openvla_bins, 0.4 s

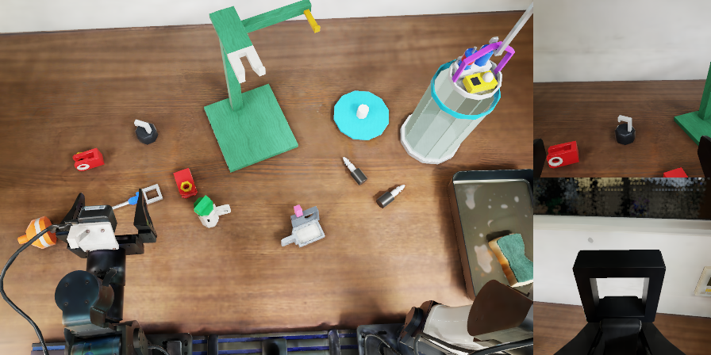R 359 -260 524, -15 -79 59, 99 -15 5, 18. L -255 35 728, -8 -90 42, 100 -7 4, 94. Camera 890, -1 -36 -93

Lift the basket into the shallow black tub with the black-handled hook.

127 140 118 126 132 141 0 128 128 128 128 128 128 255
